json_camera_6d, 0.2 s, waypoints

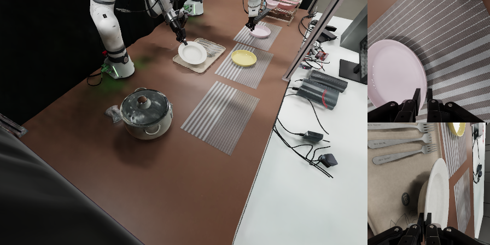R 12 -573 1169, 50 86 9, 34 -10 -94, 6. L 574 -780 1343, 31 35 88, -81 59 5, 14. Camera 762, 0 -55 -84
{"right": {"position": [0.012, -0.573, 1.169], "rotation": [0.800, -0.495, 0.339, 0.338, -0.096, -0.936], "gripper": 0.006}, "left": {"position": [0.574, -0.780, 1.343], "rotation": [0.499, 0.730, -0.467, -0.809, 0.585, 0.050], "gripper": 0.014}}

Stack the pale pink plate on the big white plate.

{"right": {"position": [0.017, -0.581, 1.172], "rotation": [0.769, -0.532, 0.354, 0.344, -0.123, -0.931], "gripper": 0.000}, "left": {"position": [0.574, -0.780, 1.344], "rotation": [0.499, 0.730, -0.467, -0.809, 0.585, 0.050], "gripper": 0.014}}
